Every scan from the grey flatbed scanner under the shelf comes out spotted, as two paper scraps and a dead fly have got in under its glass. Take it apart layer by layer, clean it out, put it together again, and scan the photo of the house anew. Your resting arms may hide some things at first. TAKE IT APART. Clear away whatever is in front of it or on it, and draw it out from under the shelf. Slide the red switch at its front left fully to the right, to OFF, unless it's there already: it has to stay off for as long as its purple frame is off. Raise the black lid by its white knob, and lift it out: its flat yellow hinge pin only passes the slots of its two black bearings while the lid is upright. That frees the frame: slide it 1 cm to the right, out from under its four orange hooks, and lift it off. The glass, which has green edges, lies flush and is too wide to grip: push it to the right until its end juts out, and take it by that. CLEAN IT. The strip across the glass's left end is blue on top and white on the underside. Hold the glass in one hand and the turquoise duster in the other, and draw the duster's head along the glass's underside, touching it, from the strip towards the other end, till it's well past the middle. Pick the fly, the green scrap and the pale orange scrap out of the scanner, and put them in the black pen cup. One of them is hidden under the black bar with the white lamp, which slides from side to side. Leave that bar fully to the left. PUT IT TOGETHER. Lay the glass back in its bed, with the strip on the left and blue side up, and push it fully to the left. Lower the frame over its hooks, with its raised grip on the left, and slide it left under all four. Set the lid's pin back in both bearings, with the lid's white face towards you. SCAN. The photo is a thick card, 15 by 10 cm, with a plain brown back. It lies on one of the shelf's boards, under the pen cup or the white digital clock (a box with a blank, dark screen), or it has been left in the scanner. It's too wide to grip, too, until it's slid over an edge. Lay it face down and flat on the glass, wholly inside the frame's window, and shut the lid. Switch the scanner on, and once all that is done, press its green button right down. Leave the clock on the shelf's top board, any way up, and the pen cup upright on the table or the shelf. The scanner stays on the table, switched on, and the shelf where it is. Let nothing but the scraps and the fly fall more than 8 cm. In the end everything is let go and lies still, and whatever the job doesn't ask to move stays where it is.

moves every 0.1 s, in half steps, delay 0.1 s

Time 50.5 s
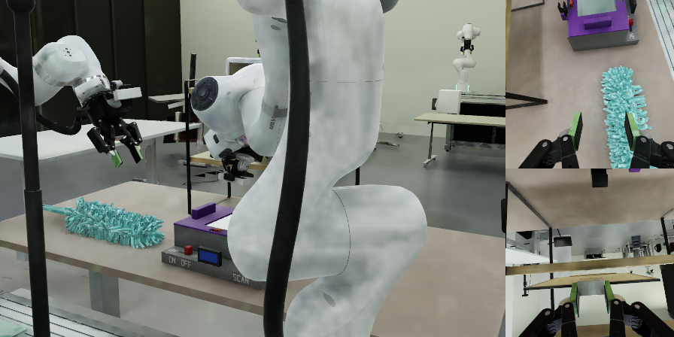C513 R515569581543550575413499550037e520480438 L425574585547581466441500419060e317483523

R502510510498498500490
R502510510
R502508510
R499506506
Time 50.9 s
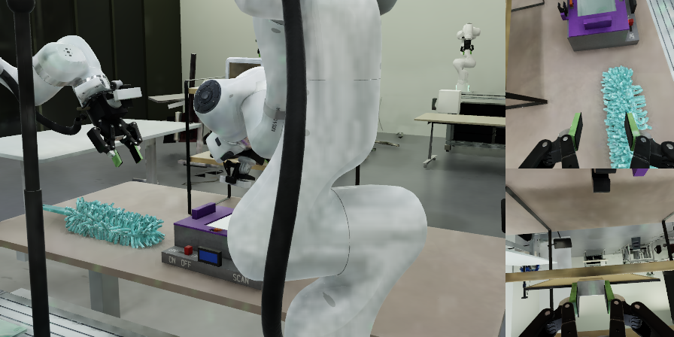C513 R516571582542551575413499550037e520480440 L425574585547581466441500419060e317483523

R497502505
R496500503
hold
hold
